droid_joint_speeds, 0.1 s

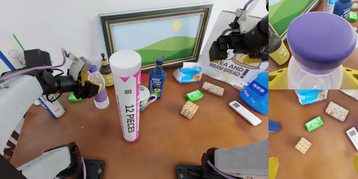R joints -13 78 97 -84 -5 -11, 276 -280 298, 44 -1 -90, -2 -100 0, 94. L joints 21 59 42 -37 55 47, 267 185 193, 61 -65 -46, -72 -69 2, 62. Camera -89 5 540, 68 5 -73, 5 -100 -2

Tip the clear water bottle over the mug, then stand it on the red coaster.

[0.00, 0.00, 0.00, 0.00, 0.00, 0.00, 0.00, -0.01, 0.06, 0.03, -0.03, 0.02, 0.03, 0.78]
